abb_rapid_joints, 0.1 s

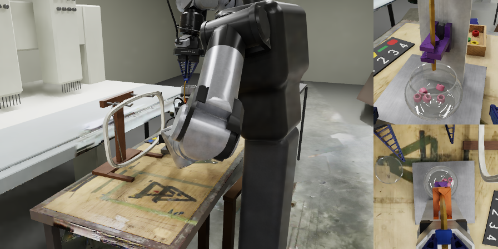R joints -108 -67 73 -117 64 -77 66, 295 -66 291, -6 28 -96, 98 18 -1, 13. L joints 8 50 -39 -118 -44 -14 26, 254 23 92, 47 -86 -21, -88 -48 0, 95. Camera -344 993 497, 49 -82 -30, -86 -52 0
T_ROB_R: MoveAbsJ [-108.2,-67.2,72.9,-116.8,63.9,-76.6,65.7], vmax, fine, tool0;
T_ROB_R: g_MoveTo 12.6;
T_ROB_L: MoveAbsJ [8.1,50.0,-39.2,-117.6,-44.3,-14.1,25.8], vmax, fine, tool0;
T_ROB_L: g_MoveTo 95.4;

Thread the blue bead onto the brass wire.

T_ROB_R: MoveAbsJ [-114.9,-61.0,77.2,-114.4,64.6,-80.1,69.7], vmax, fine, tool0;
T_ROB_R: g_MoveTo 10.2;
T_ROB_L: g_MoveTo 95.7;
